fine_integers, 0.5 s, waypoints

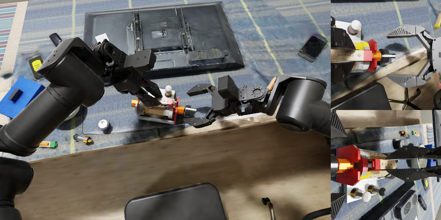R 432 -85 85, 26 75 -61, 95 -33 1, 101. L 463 10 128, -13 -51 -85, -95 32 -5, 21. Camera 184 30 691, 38 -7 -92, -17 -98 0
43209,-8535,8489,-19814,-14173,-9813,10072,46262,995,12765,15439,-21909,4951,2131

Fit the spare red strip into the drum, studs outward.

43643,-7490,7644,-19824,-14106,-9783,10148,46290,996,12135,15570,-21839,4829,0
